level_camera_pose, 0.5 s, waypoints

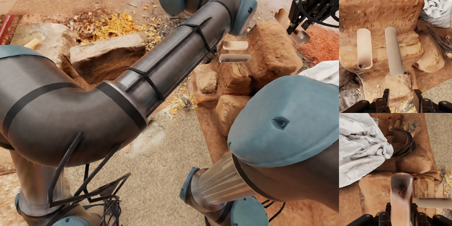R 425 316 477, 3 100 5, -100 4 -4, 33. L 197 433 525, 36 93 0, -13 5 -99, 42. Camera 841, 4 89 46, 100 -5 0
R606579369503600505400504496033 L549608381536593500487505401042

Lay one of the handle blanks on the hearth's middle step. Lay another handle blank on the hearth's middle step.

R587604385516595527402517498000 L498605378527596498435517426042
